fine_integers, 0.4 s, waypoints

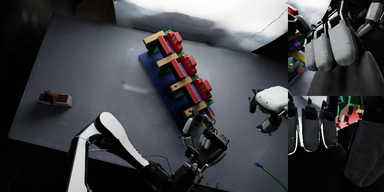R 384 -283 201, -42 46 -78, -89 -39 25, 45, tips 43 108 72, 47 37 78, 26 78 11, 41 75 -2, 54 74 -18. L 331 -94 213, 85 49 -21, 48 -87 -7, 29, tips 39 -98 75, 40 -43 78, 23 -72 15, 36 -75 1, 52 -72 -12. Camera 174 47 985, 24 6 -97, 25 -97 0
38440,-28253,20091,-23133,16539,9746,4456,4275,10817,7242,4732,3744,7841,2567,7752,1060,4099,7482,-244,5402,7357,-1818,33083,-9434,21261,-21387,-4925,-16976,2859,3943,-9837,7544,3976,-4297,7797,2341,-7243,1452,3639,-7467,73,5249,-7228,-1174

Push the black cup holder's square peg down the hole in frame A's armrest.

38426,-28068,20101,-23152,16505,9775,5032,4280,10751,7236,4732,3750,7840,2561,7751,1053,4099,7482,-244,5403,7357,-1818,33938,-9168,21248,-19941,-6957,-16962,56,3943,-9837,7544,3976,-4295,7798,2341,-7243,1451,3639,-7467,72,5246,-7228,-1177
